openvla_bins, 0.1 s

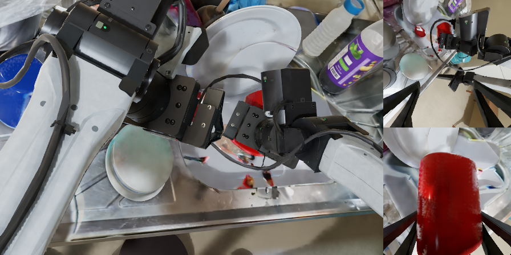R 124 12 819, -8 -2 100, 90 43 8, 91. L -13 -8 555, 40 28 87, 86 22 -47, 98. Camera 695, 40 -46 -79

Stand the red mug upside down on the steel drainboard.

119 130 110 145 121 116 132 127 117 136 122 128 123 255
